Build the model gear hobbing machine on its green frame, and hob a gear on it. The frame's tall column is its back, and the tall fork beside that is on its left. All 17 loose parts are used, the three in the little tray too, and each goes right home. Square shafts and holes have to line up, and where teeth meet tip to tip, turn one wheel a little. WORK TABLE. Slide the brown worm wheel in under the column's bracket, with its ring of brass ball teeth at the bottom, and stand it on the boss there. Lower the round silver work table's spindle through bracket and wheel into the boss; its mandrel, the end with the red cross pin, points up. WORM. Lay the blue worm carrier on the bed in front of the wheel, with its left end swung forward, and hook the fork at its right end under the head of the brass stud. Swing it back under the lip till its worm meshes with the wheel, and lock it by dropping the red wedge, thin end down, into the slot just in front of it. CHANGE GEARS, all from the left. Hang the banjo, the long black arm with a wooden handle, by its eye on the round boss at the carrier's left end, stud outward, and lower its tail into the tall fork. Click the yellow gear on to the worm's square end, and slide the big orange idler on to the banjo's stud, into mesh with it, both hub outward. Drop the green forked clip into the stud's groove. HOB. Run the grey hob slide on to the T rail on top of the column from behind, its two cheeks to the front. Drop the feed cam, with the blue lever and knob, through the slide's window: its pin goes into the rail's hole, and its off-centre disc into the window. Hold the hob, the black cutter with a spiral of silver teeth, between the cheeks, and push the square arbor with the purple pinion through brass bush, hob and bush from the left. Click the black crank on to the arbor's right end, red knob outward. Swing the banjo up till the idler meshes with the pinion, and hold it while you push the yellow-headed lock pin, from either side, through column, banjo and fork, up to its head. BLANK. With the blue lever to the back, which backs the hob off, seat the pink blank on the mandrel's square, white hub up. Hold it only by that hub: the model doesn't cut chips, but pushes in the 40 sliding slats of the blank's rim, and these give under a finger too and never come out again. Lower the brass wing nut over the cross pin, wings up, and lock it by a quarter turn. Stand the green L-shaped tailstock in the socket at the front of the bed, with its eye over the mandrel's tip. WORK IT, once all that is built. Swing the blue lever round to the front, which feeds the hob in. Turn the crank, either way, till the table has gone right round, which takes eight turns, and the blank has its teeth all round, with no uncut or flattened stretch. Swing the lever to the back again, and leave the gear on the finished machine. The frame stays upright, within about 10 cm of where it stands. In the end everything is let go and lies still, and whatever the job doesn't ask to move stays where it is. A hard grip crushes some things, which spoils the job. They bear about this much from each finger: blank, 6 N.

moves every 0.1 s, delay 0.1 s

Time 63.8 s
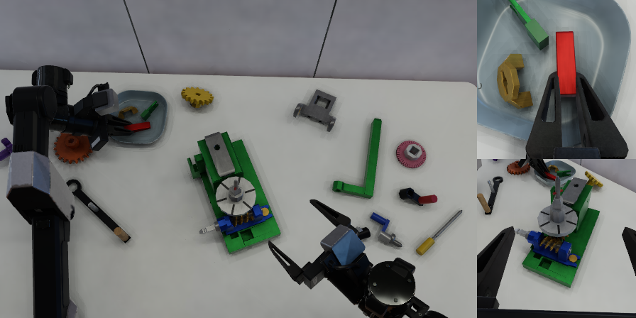C569 R520677287434524571573500568096 L439727353572567518524499403016

L500500500500500500485
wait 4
L501499500
L503497501501501501490
L506494501502502502490
L510490501504503504490
L513486501505504504490
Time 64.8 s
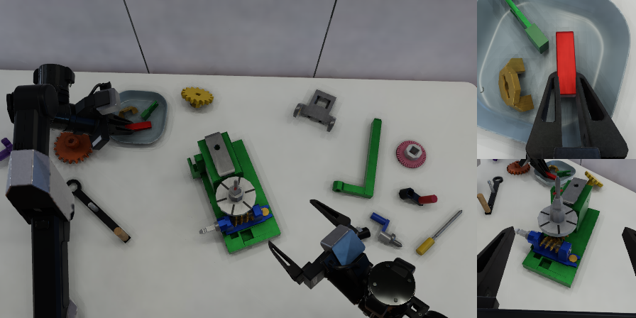C569 R520677287434524571573500568096 L440726353571568518523501403016

L516483501506504505490
L517481499506505506490
L520480497507506506490
L521478494507506506490
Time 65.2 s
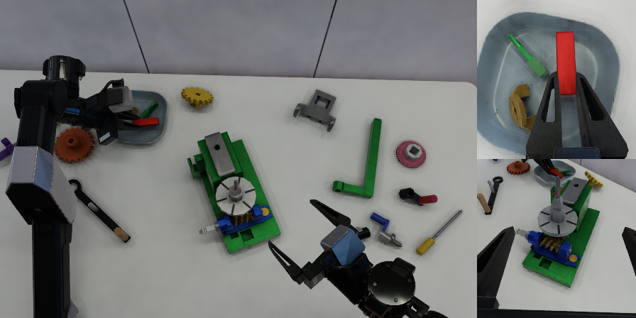C569 R520677287434524571573500568096 L445720353566572519517511402016

L522478492508506507490
L522477489509506507490
L523477486510506507490
L522478484512506507490
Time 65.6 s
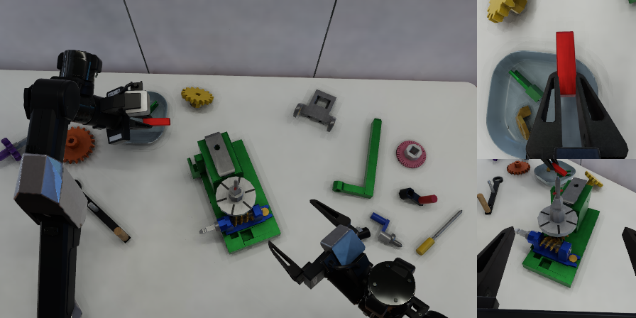C569 R520677287434524571573500568096 L453712350560577522508522403016

L521481480511505506490
L519481475512504505490
L517483470514503504490
L515487466516502503490
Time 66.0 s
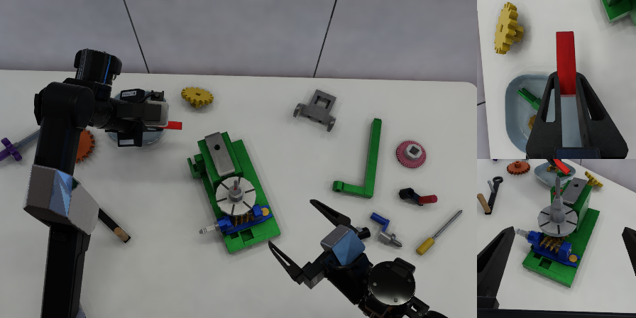C569 R520677287434524571573500568096 L460704344554581524495532405015

L513490461518502502490
L512492456520501501490
L511492451524501501490
L510493443526501501490
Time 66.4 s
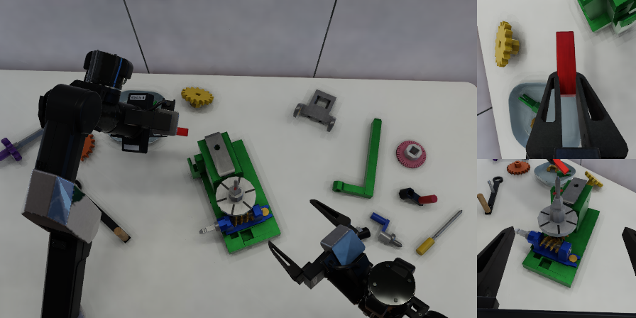C569 R520677287434524571573500568096 L463701339549584523487533406015

L511492439529501498490
L506498440531500497490
L501504430529500498490
L499509423526501498490
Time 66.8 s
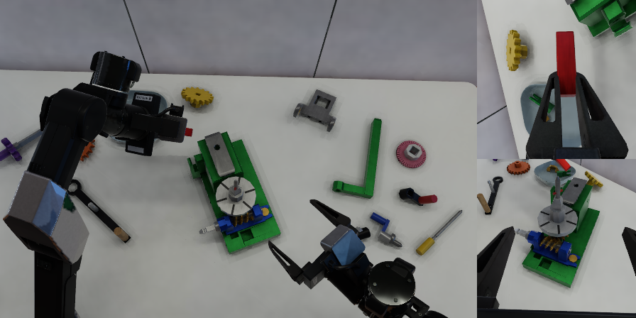C569 R520677287434524571573500568096 L466695337547583529483541410015

L496514422523501499490
L493517427519501499490
L492517436515500499490
L492516447511500499490
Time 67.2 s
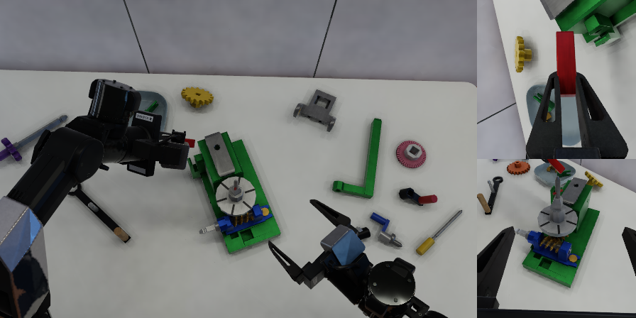C569 R520677287434524571573500568096 L468694329548578541483554417015

L494512461507500499490
L496508478
L499502494
hold
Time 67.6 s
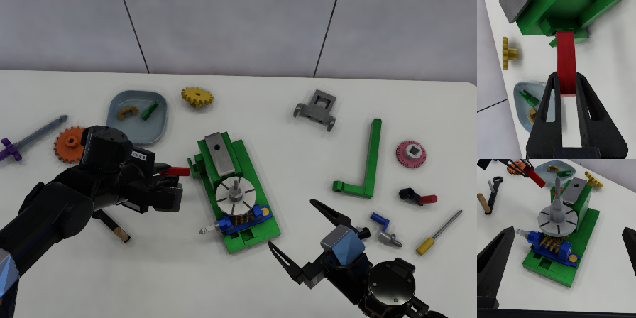C569 R520677287434524571573500568096 L466698317549574546483560422015

hold
hold
R513500503499503500500 L506495488498501499490
R527500506498506499500 L512490475497502499490
R537498508499508499500 L514487465496504500490
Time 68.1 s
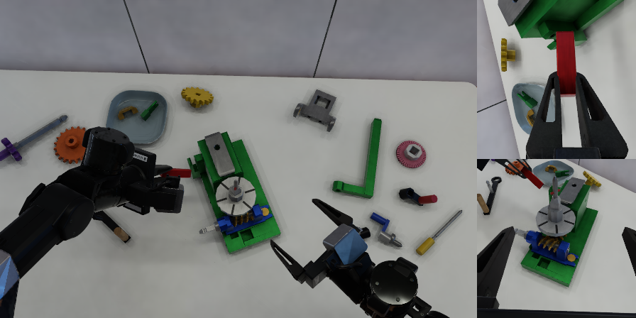C569 R522677288435524572574500567096 L467698315549575545483558421015

R540496509499510500500 L514487463497504500490
R541496509500511500500 L513488464496504501490
R530498506500508500500 L509491475498503501490
R532498505500508499500 L509492475498504504490
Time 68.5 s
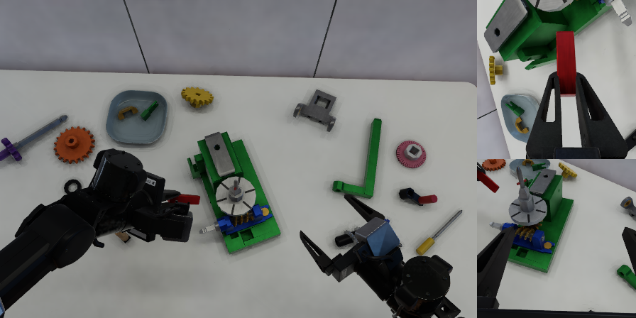C569 R534676290442526577580501560096 L472694301550578538479554418015

R537500505498509498500 L510493469498504507490
R544499507498511499500 L513491463498506507490
R546497507499512499500 L513493473500507509490
R547496506500513499500 L512496483502507511490
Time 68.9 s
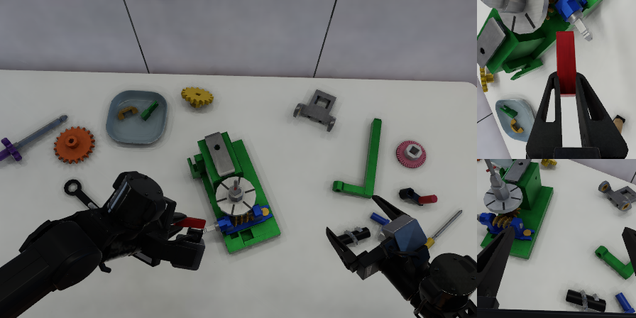C569 R546678291450531581585501553096 L475691290544583534470549418015

R545497505500513499500 L512499489502506512490
R546498504499513499500 L514502493503507514490
R547498504499513499500 L515503498505507515490
R537498504499511499500 L512503500503506510490
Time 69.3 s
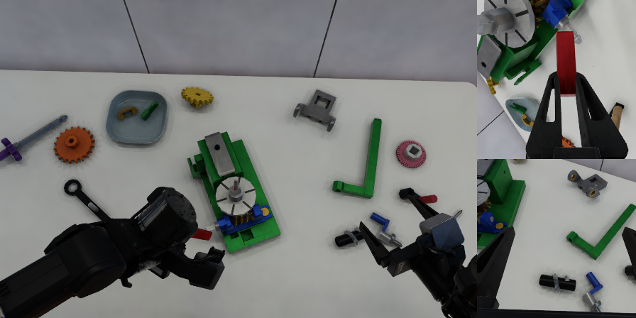C569 R561678292459533585590501543096 L479691287531588536455547424015

R532498503499510499500 L513505502504506511490
R529499501499509500500 L514506506506507515490
R521499501500507500500 L520509507507509517490
R512499501500504500500 L521512508507509518490
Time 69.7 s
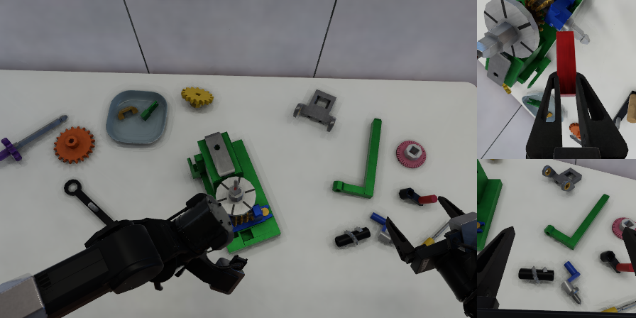C569 R571678293468535588594501533096 L484693288517590541441543432015

R504499500 L520513506507509517490
L520513505507509517490
L519514503507509517490
L519515502507509516490
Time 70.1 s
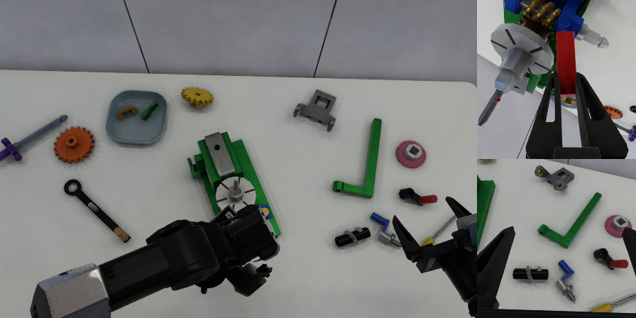C569 R573677293470535589595501531096 L491697291501587550424533444015

L516515500507509515490
L513514500506508513490
L511513499505506511490
L506507499502503506490
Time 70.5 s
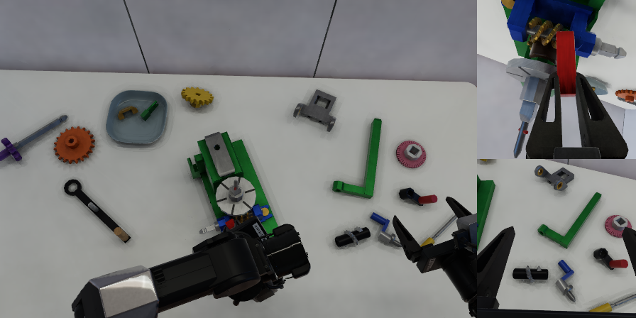C569 R573677293470535589595501531096 L496703292491580559413523456015

L502507498501503504490
L500506498501502503490
L499507498501502503490
L500508498501502503490
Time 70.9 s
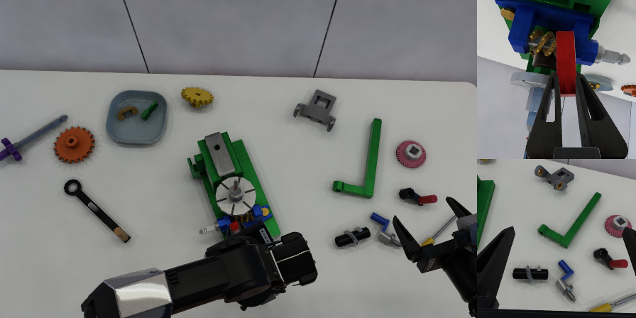C569 R573677293470535589595501531096 L498705292489578561411519459015

L500508498502502503490
L500507498502502503490
L500505498
L499502499
